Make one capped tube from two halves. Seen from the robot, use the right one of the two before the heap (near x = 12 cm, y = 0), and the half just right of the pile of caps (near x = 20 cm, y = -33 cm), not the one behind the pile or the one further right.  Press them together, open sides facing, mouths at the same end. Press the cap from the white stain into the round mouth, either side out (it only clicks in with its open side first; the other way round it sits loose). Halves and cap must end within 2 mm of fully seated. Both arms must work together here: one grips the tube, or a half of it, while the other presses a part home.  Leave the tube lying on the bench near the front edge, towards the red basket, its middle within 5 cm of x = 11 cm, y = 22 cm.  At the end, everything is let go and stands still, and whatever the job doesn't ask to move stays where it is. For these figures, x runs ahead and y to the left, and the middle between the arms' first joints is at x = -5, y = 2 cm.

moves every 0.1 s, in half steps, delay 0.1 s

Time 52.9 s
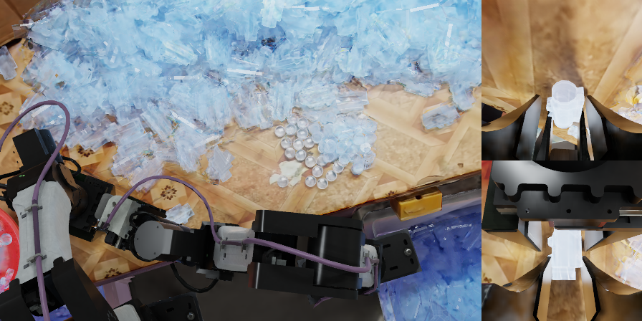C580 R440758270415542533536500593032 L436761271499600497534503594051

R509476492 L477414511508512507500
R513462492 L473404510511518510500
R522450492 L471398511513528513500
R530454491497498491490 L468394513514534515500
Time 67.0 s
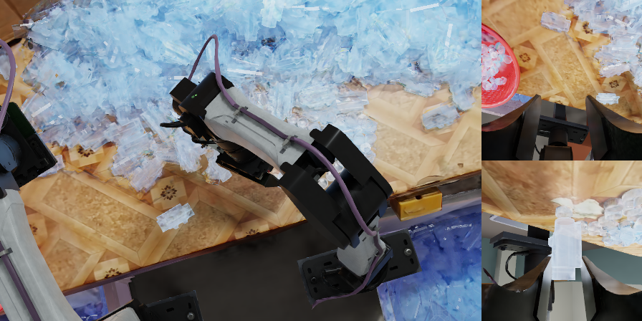C580 R516749288538591481549498587032 L418709284479593531583500555051

R498514499
R498514499
R496514501
R496514501
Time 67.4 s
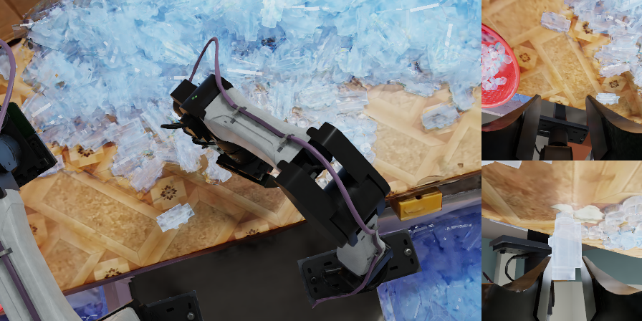C580 R516751287538590481549498587032 L418709284479593531583500555051

R496514501
R496516501
R497514501
R496516501
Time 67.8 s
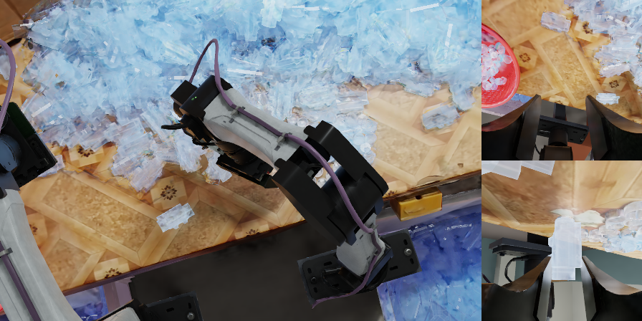C580 R516752287538590480549498587032 L418709284479593531583500555051

R496518501
R496516501
R496516501
R496516501
R496516501
R496516501
R496516501
R496516501
R496516501
R496512501
R496506501
R496492501
R496478501
R494460500
R494442500501500504490
R483436494503498509490
R475432485505496516490
R457442477509494528490
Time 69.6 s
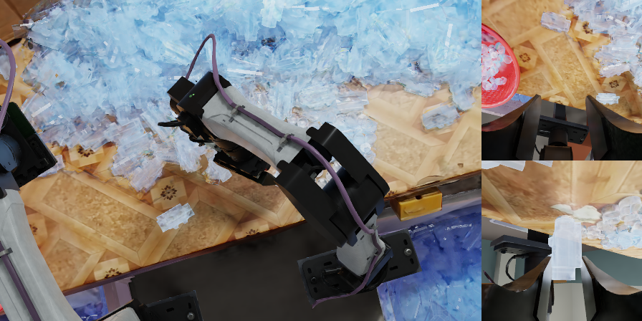C580 R514749288536592483547498588032 L418709284479593531583500555051

R440452471511496537490
R426464469514496547490
R415476471516496552490
R408486473517496556490
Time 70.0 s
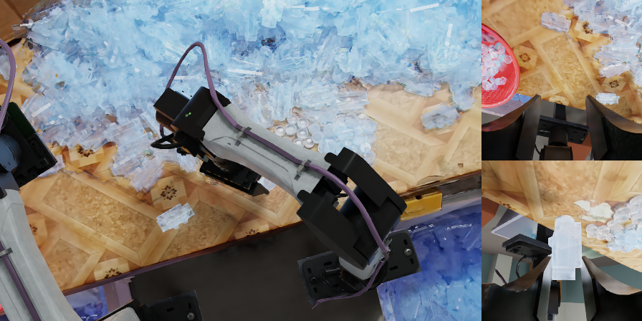C580 R507744284523597488543500590032 L418709284479593531583500555051

R403490476518496559490
R398492478519496561490
R393490481521496564490
R387486483520496566490
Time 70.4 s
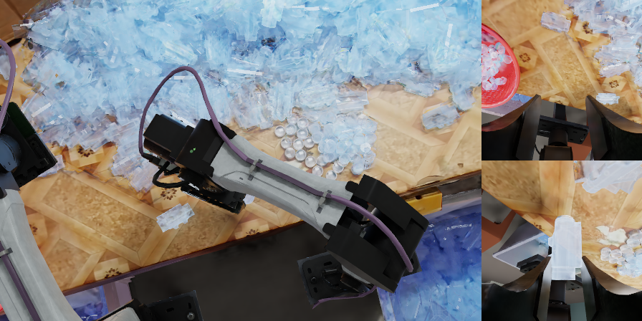C580 R496744278502600496539503592032 L418709284479593531583500555051

R382482486521496568490
R380480487521496570490
R378476486520496572490
R372470486521496575490
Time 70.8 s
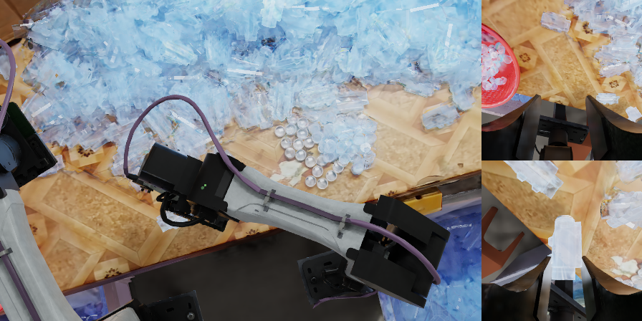C580 R486746273479598503534504594032 L418709284479593531583500555051

R367464489521496575490
R364458490522494577490
R363454492524496578490
R363448492524496580490
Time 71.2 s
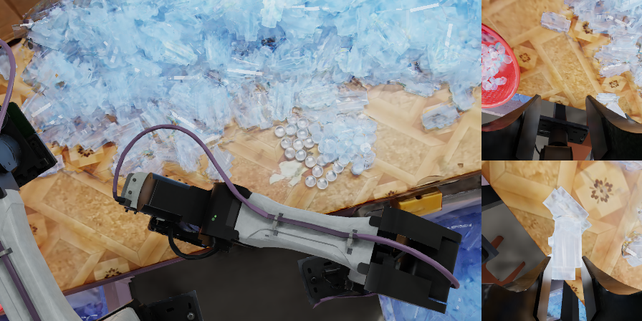C580 R472750266454588508527506596032 L418709284479593531583500555051

R358438494525498582490
R357430498526498585490
R355426498526498587490
R367436499524500580490
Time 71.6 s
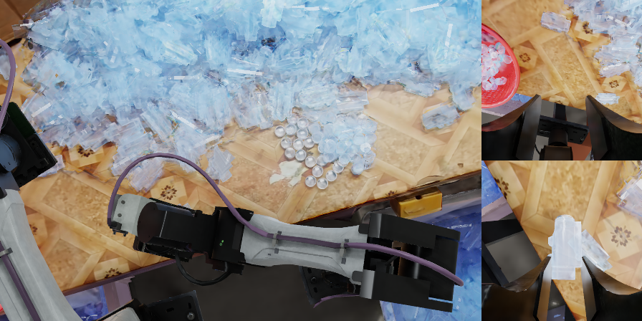C580 R461751262435575511521504598032 L418709284479593531583500555051

R377446501520500572490
R399456506517502563490
R415462509513504555490
R432468513512504546490
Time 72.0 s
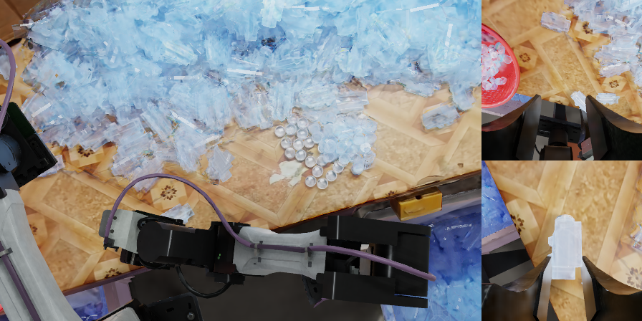C580 R450755260421560513518502598032 L418709284479593531583500555051

R443472512509504541490
R449464512509504537490
R456468511508504532490
R463474511506502525490
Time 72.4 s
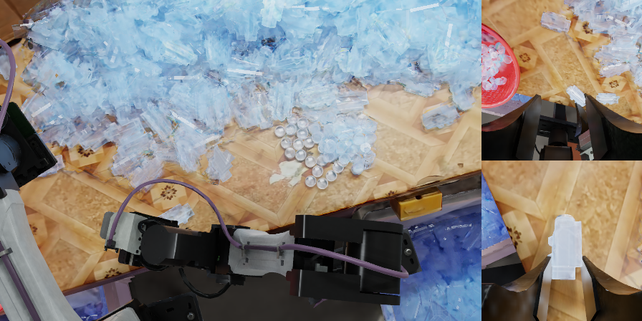C580 R447758261417553515518502598032 L418709284479593531583500555051

R469478511507502523490
R474482508506502519490
R478488509505502516490
R480488508506502515490
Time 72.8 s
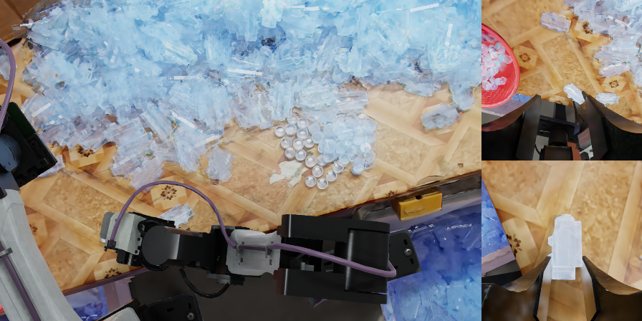C580 R445759261415550515518502598032 L418709284479593531583500555051

R485492508504502512490
R489496509505502510490
R489498507506502508490
R491500508504502508490
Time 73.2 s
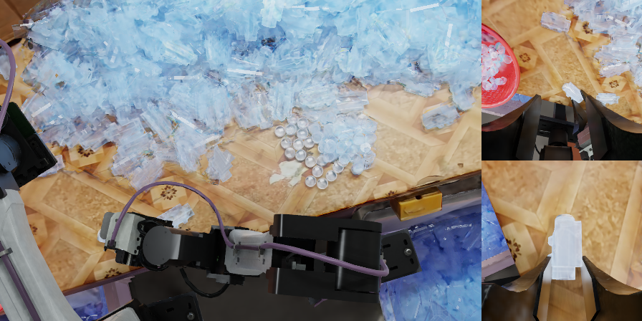C580 R444759261413547515518502598032 L418709284479593531583500555051

R494498506504502506490
R496498507505502504490
R497498508505502504490
R497498508505502504490
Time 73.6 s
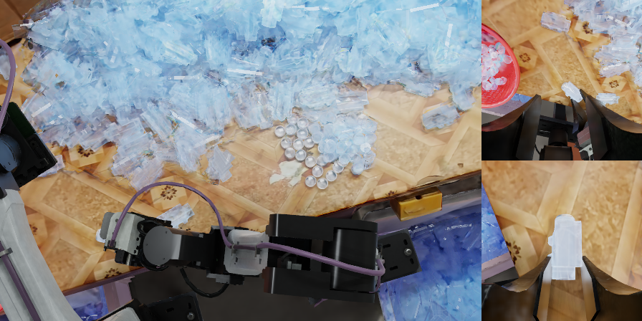C580 R443759261412546515518502598032 L418709284479593531583500555051

R497498508
R497498508
R497498508
R497498508
R498498506
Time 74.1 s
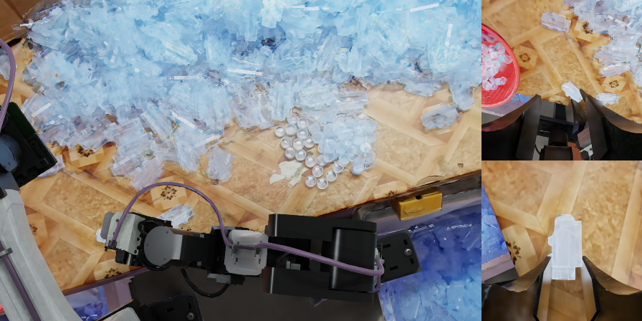C580 R443759261412545515518502598032 L418709284479593531583500555051

R498498506
R498498506
R498498506
R498498506502502501518
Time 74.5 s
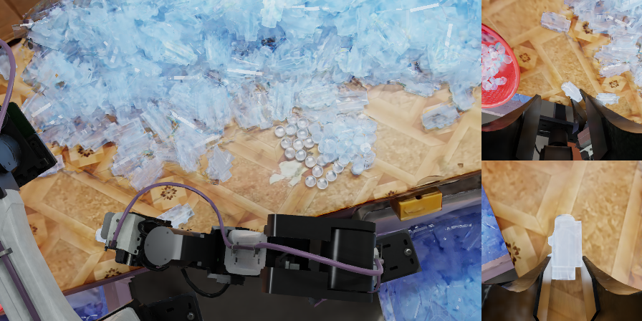C580 R443759261412545516519502598032 L418709284479593531583500555051

R498498506502502501518
R498498506502502501514
R499498504
R499498504
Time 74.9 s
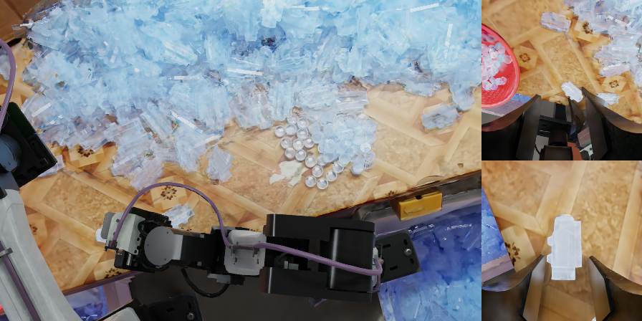C580 R443759261412545516519502598049 L418709284479593531583500555051

R499498504
R501494504
R503490505
R508478503
R515466501
R523450501
R525434500
R532412506501502503500
R539400515499504502500
